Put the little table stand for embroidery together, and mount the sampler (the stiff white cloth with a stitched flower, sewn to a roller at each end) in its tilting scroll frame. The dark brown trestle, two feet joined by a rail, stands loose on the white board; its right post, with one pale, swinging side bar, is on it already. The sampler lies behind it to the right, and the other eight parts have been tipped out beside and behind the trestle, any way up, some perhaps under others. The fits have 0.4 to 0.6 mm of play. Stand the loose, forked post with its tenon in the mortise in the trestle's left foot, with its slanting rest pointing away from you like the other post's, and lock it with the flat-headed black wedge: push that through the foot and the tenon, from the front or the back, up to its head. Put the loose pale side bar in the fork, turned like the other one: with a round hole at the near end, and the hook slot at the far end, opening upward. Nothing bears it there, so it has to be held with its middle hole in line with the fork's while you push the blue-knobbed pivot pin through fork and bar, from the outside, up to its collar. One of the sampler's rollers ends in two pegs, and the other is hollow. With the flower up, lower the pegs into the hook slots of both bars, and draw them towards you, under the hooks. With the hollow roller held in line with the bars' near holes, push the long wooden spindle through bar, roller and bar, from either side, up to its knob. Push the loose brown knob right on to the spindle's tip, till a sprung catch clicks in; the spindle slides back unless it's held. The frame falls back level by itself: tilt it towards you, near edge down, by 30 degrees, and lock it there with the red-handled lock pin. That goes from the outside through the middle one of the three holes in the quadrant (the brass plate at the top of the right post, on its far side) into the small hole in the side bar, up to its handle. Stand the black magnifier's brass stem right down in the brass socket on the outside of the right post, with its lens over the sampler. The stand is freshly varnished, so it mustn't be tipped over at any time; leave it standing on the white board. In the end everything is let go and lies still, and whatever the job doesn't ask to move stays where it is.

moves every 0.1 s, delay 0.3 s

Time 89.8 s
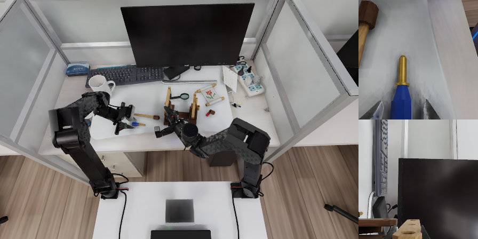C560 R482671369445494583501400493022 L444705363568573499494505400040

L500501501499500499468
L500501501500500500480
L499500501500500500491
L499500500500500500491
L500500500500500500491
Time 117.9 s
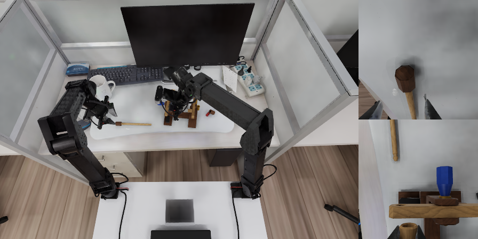C560 R487676370451586515514491599016 L420697365536593498504501600041

L496497501500500490500
L498497500500501492500
L501497500500501495500
L503498501501500497500
L503498502
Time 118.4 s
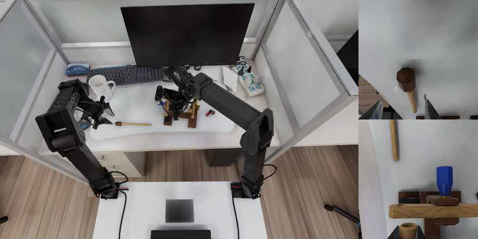C560 R487676370451586515514491599016 L417697365545589498505500600041

L503498502
L503498501
L502499501
hold
hold
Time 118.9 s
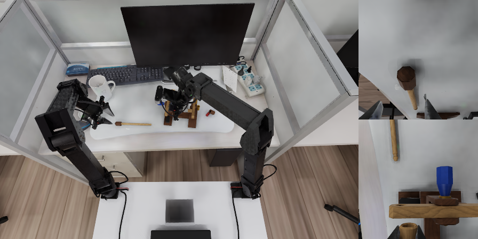C560 R487676370451586515514491599016 L417696365547588497505500600041

hold
L503508500
L505515500
L505513501
L505511502500500501500
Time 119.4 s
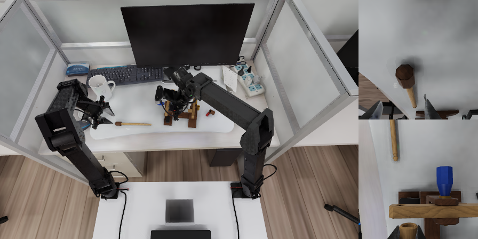C560 R487676370451586515514491599016 L418697365548588498505500600041

L504511501
L504511501
L503510501
L502509501
L502509500500500501500
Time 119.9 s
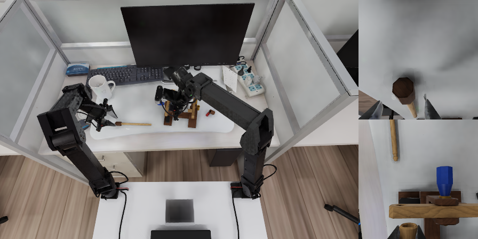C560 R487676370451586515514491599016 L420702365548588498505499600041

L503509500
L503508500
L501505501
L500503500
hold
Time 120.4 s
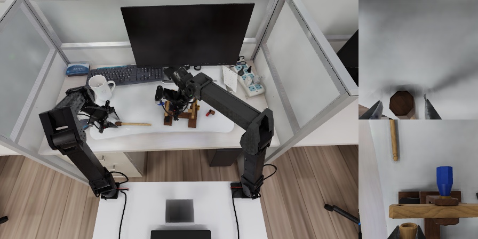C560 R487676370451586515514491599016 L421706364548588498505499600041

hold
L500501500499501501467
L500501500499501501467
L499501500499500501480
L499501500500500501490
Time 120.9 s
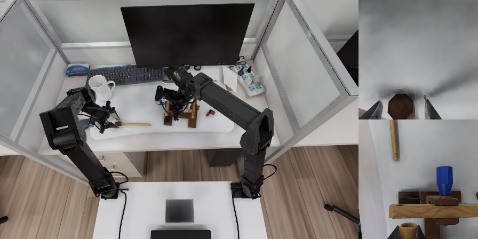C560 R487676370451586515514491599016 L422706365548588498505499600035

L500501500500500501490
L499500500500500501490
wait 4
L500490500
L501480500
L510467504500502499490
L519460506500503497490
L531458510499505496490
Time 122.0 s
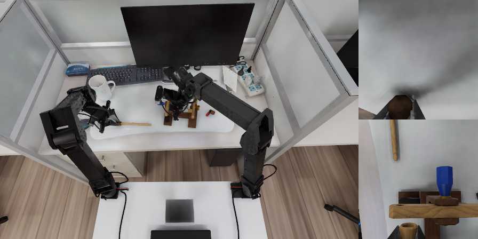C560 R487676370451586515514491599016 L421705365546589498505500600020

L539458512499505495490
L533473508499504495490
L521487502498501496490
L511495500498500497490
L510495502
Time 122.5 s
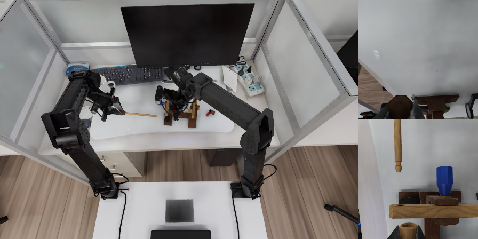C560 R487676370451586515514491599016 L432688370547588496513498599020

L510495502
L511495502
L511495502
L508495501
L505496501
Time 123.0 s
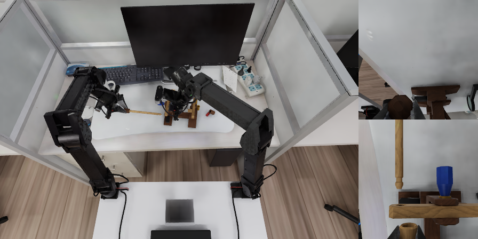C560 R487676370451586515514491599016 L436685370547588494514499599020

L504497500
L504498500
L503498500
L503498500
L502499500
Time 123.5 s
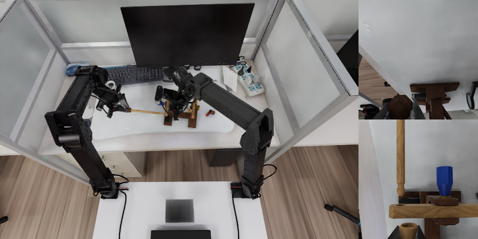C560 R487676370451586515514491599016 L438684371547588494514499599020

hold
hold
hold
hold
R501503501
